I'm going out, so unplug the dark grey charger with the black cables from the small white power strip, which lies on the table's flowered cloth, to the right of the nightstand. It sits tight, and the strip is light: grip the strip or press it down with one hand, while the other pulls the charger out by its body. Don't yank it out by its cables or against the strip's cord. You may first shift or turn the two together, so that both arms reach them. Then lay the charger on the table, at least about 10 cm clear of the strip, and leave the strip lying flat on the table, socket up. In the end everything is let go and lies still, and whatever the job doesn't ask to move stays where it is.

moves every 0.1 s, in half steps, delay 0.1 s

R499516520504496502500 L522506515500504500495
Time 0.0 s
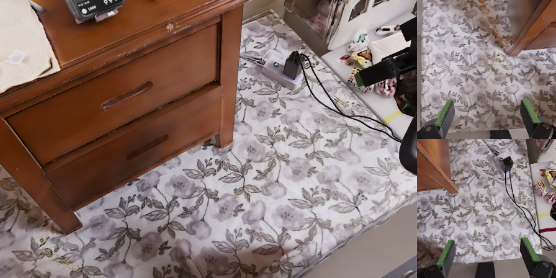C558 R573632365477587543589501546085e630590226 L410636278479589541587498549086e497588156

R499532539506494505500 L542514527502508501495
R497550561512490508500 L566520543504512502488
R495562573514486509500 L582522555506512501492
R494566577514484509500 L589522559507512499493
R492568581514482509500 L592522558509512500491
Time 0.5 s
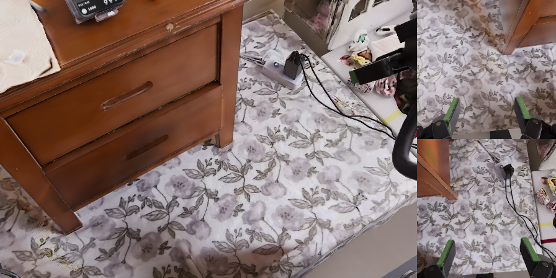C558 R573640374471583547587503549085e631585232 L419640284481589542591500542073e495588155

R492566581514482509500 L590520557509512500491
R493566583514482507500 L591520555509512500493
R493566583516484508494 L591522555509512500492
R492566585516484508494 L590522557509512500491
R492566585515484510500 L589524559507512499493
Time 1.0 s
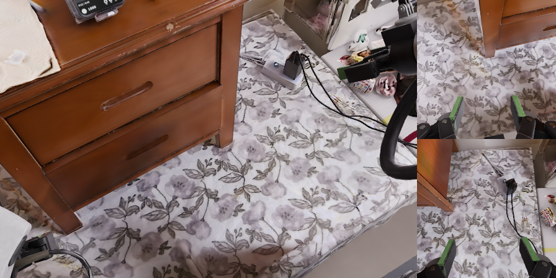C558 R572652387461576551582504557079e636577249 L435644293484587546594500534055e490587153

R492566585515484510500 L591524560507510499492
R495564589516484508500 L590526562505510498492
R496560591516486508500 L590526562505512498491
R497558594517486506500 L590526562506512496489
R497558594517486506500 L590528562506512496491
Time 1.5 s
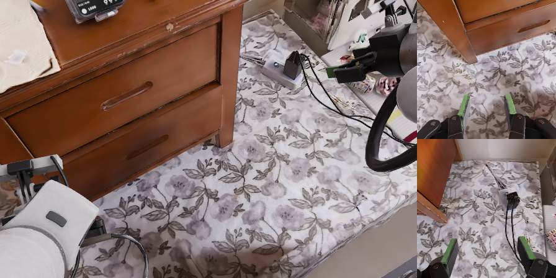C558 R571665401451569553576505564079e644575275 L450648303487586549597500525046e485583156

R497556592517486506500 L590528562506512496493
R497556592516486508495 L592528562504512497492
R495556589515486510495 L592526562504512497491
R491554587516486512500 L593524565504512495493
R488556585516486512500 L595520566504512495492
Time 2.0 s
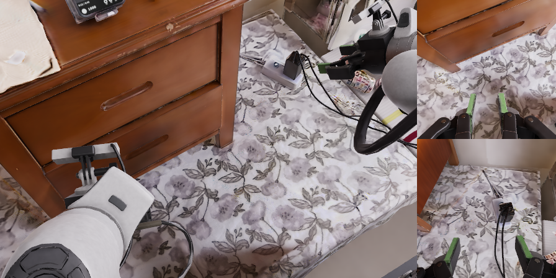C558 R571677415445564555572502570074e653583299 L464654312490585552599501517029e481576164

R484558583516488512500 L596522567504512495492
R482560582514488511500 L596522567504512495492
R481562580513490511500 L598522568504512495489
R482562578512492508500 L598522568504512495491
R483564576512494508500 L598522568503512495492
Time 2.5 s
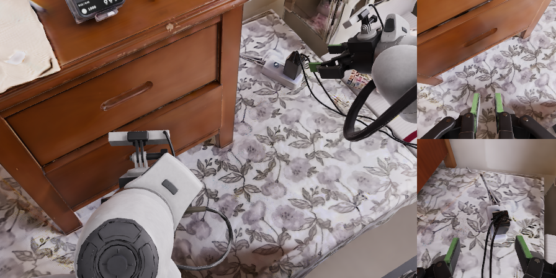C558 R569689427439558554568502574074e660598315 L480659321494583555600502508011e479569177

R484554565511496505500 L593522565503510495493
R487542554509498504500 L579518561503510495492
R490528544510498503500 L564514556504508497494
R494520535508498502500 L550510549504506497500
R497516530509498500500 L540506542
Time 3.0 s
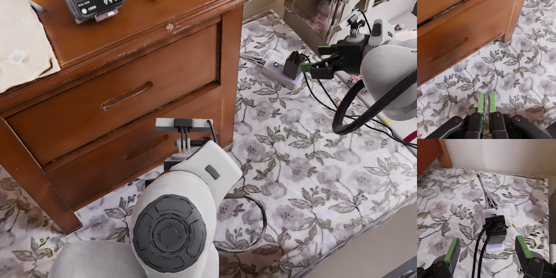C558 R567697434437556554567503575074e661608324 L493663329500583556600500500004e479565189

R499510524507498499500 L529502532
R499508520507498499500 L524500527504500500490
R500504518507500499500 L522498524
R499504515505498498500 L522498524504502500497
R500504513505498498500 L522496524
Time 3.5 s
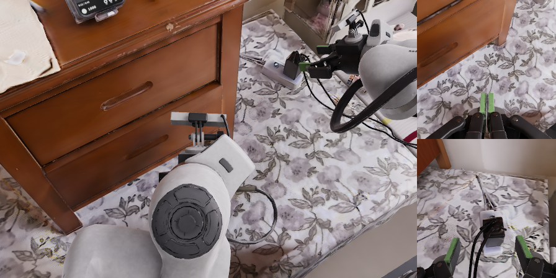C558 R567698435437555554567503575074e661610326 L498665332501583556600500498000e480564195

R500504513506498496500 L522496524
R499504511 L522498524
R500502509 L517496519503500499500
R500500504 L514496518
L508494515
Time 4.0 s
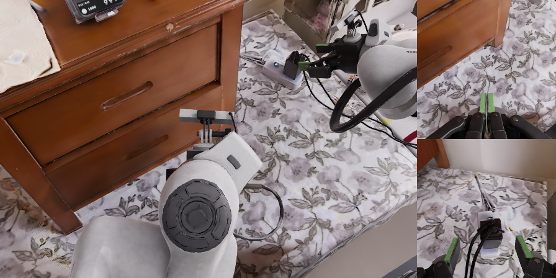C558 R567699437437555555566500575074e661611327 L500665334502583556600500497000e481564198

L507492512
L506492512
L506492512
L505494509
L504496506
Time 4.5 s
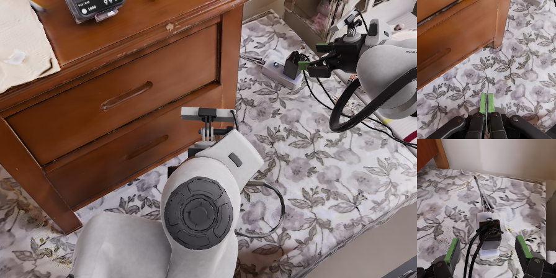C558 R567699437437555555566500575074e661612327 L501665335502582557600500497000e481564199

L503498504
hold
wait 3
R496518505500502500500
R489538513500504500500
R484558519499506502500
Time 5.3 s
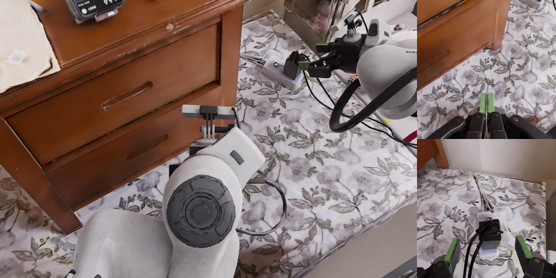C558 R567700437438555556567500575074e661613328 L501664336502582557600499497000e481564199

R476564526499506502500
R474560530
R481540526
R485532526
R490526524
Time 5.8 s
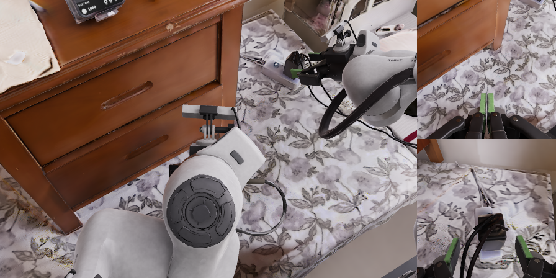C558 R564709439439555556568501573074e658618334 L501664336502582557600499497000e481564199

R491526522502502501500
R492522521
R489520519
R489518519
R489518519
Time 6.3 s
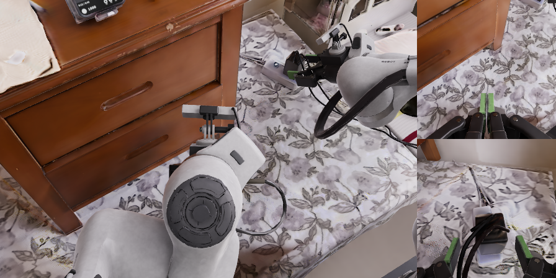C558 R563713441439555557569501573074e657622336 L501664336502582557600499497000e481564199

R490520520
R491516518
R494512517
R496508513
R497504512
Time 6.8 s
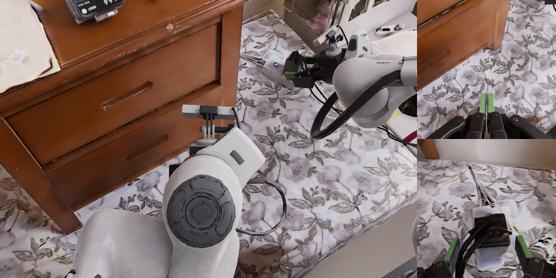C558 R561715442439555557569501573074e656624338 L501664336502582557600499497000e481564199

R497504512
R497502512
R497502510
R498502508
R500502504
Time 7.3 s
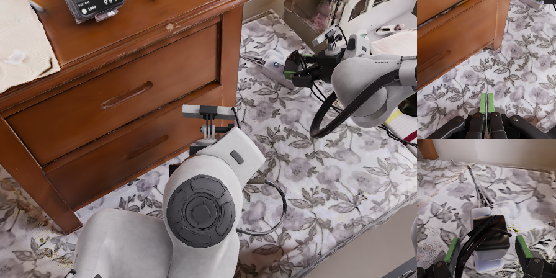C558 R561716443439555557569501573074e656625339 L501664336502582557600499497000e481564199

hold
R500500500500502500493
R501498498500502500493
R501498498500500500495
hold
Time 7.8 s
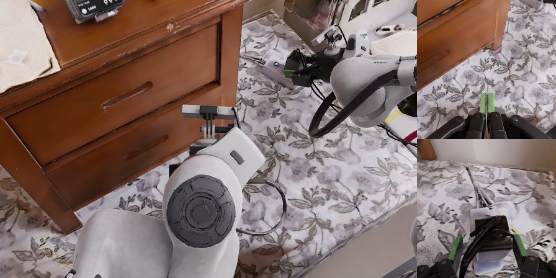C558 R561716444439554558569500572067e656625339 L501664336502582557600499497000e481564199

hold
hold
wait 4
R499500497500500500460
R499500497500500500460
R499500497500500500460
